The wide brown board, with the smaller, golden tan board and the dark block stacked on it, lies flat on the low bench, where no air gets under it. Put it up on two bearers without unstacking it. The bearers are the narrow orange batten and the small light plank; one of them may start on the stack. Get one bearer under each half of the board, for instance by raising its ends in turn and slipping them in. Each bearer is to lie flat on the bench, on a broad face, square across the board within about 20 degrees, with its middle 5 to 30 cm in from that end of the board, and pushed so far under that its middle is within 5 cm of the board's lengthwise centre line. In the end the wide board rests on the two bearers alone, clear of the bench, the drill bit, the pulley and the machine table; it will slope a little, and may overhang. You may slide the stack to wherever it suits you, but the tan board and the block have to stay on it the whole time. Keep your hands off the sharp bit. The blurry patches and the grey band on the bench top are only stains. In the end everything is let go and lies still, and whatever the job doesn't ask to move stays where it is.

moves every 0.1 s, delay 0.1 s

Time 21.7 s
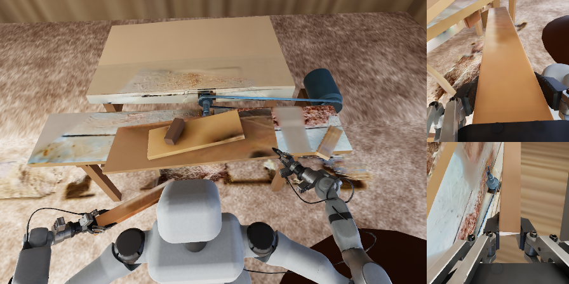C555 R573743410444520580474404505021e619712260 L381787340570555546555500417070e369708234

R497482502504500502490
R497482502505500502490
R497482503505500502490 L505500506501499498490
R498482503504499502490 L510499513502498497490
R497481503504499502490 L518497522504497494490
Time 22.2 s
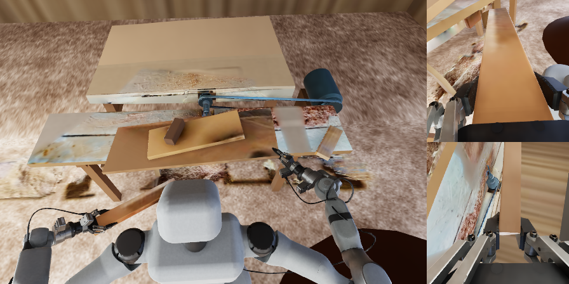C555 R573743410444519581474404505021e619712260 L382787341570554548556500417070e368709234

R498481503504500502490 L524496528505496492490
R498482503504500502490 L523496525505497493490
R497482503505500501490 L525497523504497495490
R497482503505500501490 L528498524504495496490
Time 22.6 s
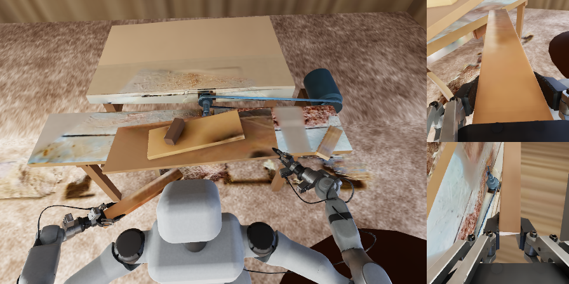C555 R573743410444520580474404506021e619712260 L390787351571545555561500421070e367711236

R497481502504499502490 L531497524504495495490
R497481502504499502490 L533498522502495496490
R497481502504500502490 L532499523501493498490e503509497
R498482503504500502490 L534498522502494499490e503510497
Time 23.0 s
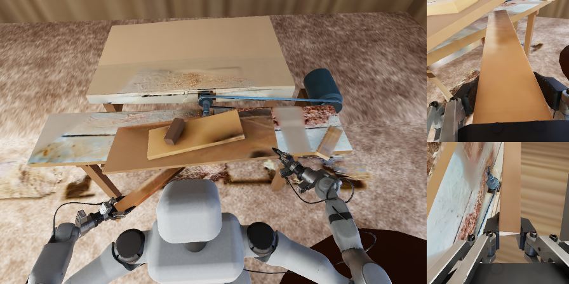C555 R573743410444520580474404505021e619712260 L400787361567540563569500427070e366713236

R498482503505500502490 L533497523502492499490
R498482503505499502490 L532497526501491500490
R498482503504499502490 L532497525500491500490
R498482503504500502490 L531496527501490500490
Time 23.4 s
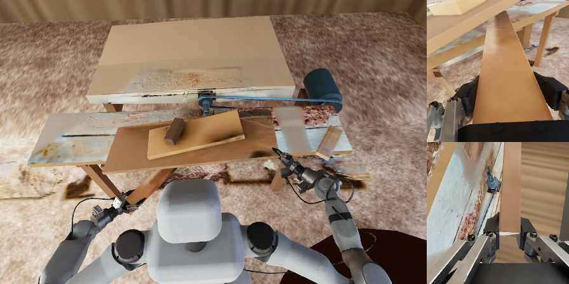C555 R573743410444520580474404505021e619712260 L410787371557540572579500438070e367716236

R498482503504500502490 L528497529501489500490
R497482503504500502490 L524496523500491500490
R497482503504500502490 L520496525500490500490
R497482503505500502490 L516496532500486500490
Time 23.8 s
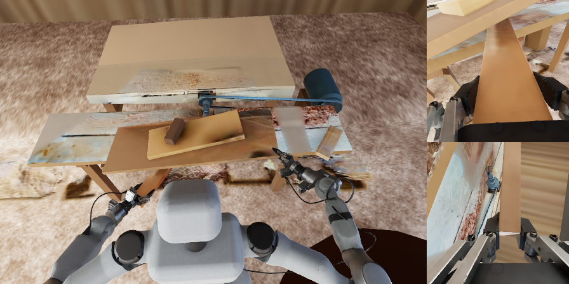C555 R573743410444520580474404505021e619712260 L417788382543541580588500453070e363719242

R497481502505500502490 L512497522500491500490e489514521
R497482502504499502490 L512498520499492500490e488513526
R497481502504499502490 L507500525499488501490
R498481503504500502490 L506499521500491501490
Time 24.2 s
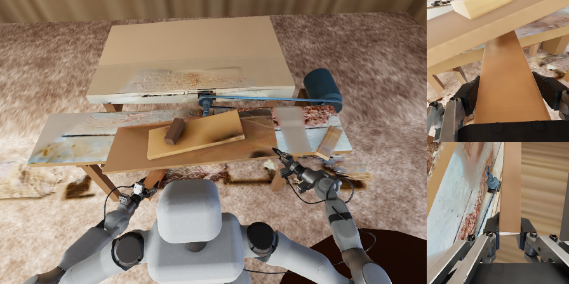C555 R573743410444519580474404505021e619712260 L420788392528543586595499469070e358723252

R498482503504500502490 L508499515500494501490
R498482503505500502490 L505500515500493501490
R498482503505500502490 L503500515500493501490
R498482503504500502490 L502501512500495501490
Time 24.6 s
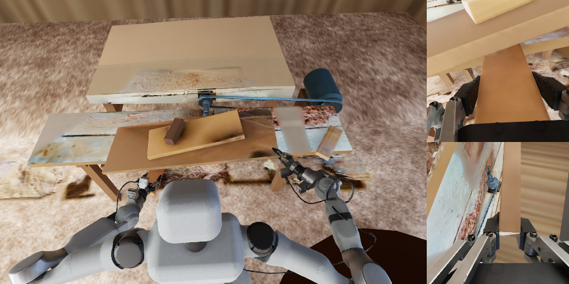C555 R573743410444519580474404505021e619712260 L422788399517544588598499482070e351723269

R497481503504499502490 L501501509500496501490e502522506
R497481503504499502490 L500501509500495501490e508538491
R498481503505500501490 L499502509500495501490
R498482503505500502490 L498502509500495501490
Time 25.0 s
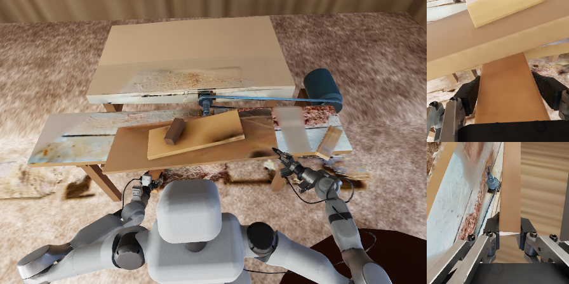C555 R573743410444520580474404505021e619712260 L422788402510544589599500489070e351729274

R497482503504500502490 L497502506500497501490
R497482502504499502490 L496503505500497501490
R497481502504499502490 L496503505499497501490
R497481503505500502490 L496503503
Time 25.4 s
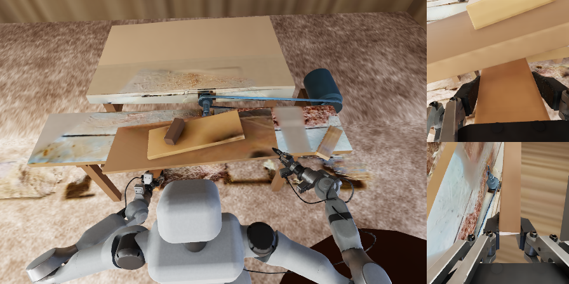C555 R573743410444520580474404506021e619712260 L423788405507544589600499493070e354738273

R498481503505500502490 L496503502
R497481503504500502490 L496503501
R497481502504499502490 L496503501
R497481502504499502490 L496503500
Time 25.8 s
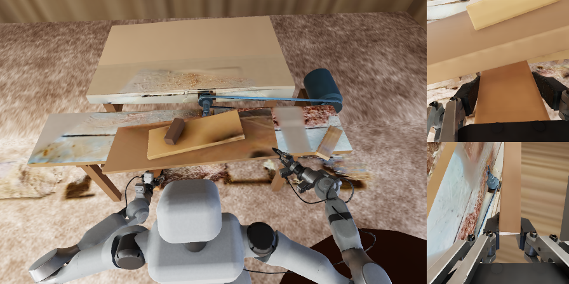C555 R573743410444520581474404506021e619712260 L423788405506544589600499494070e355740274

R497482502505499502490 L496503500
R498482503505500502490 L496503500
R498482503504500502490 L496503500
R498482503504500502490 L496503500
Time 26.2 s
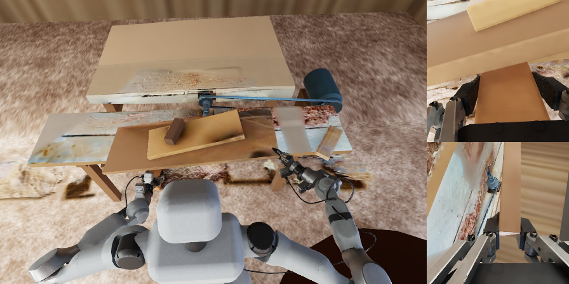C555 R573743410444520580474404505021e619712260 L423788405506544589600499494070e355740274

R497481503504500502490 L496503500
R497481503505500502490 L496503500
R497481503505499502490 L497503500
R497482502505499502490 L497503500
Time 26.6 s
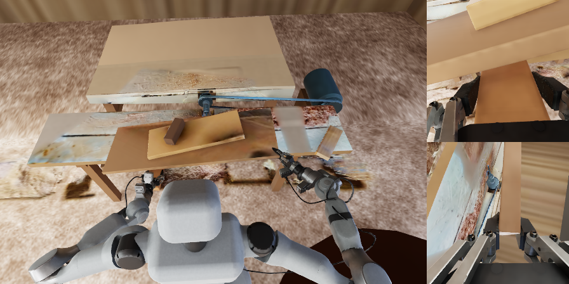C555 R573743410444520581474404505021e619712260 L423788405506544589600499494070e355740274

R498482502504500502490 L497502500
R498482502504500502490 L497502500
R497482503504500502490 L498503500
R497481503504499502490 L498502500
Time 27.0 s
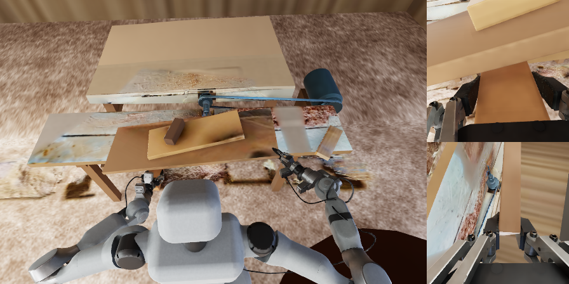C555 R573743410444520580474404505021e619712260 L422788405506544589600500494070e355740274

R497481503504499502490 L498502500
R498481503505500502490 L498502500
R498482503505500502490 L498502500
R498482503504500502490 L498502500
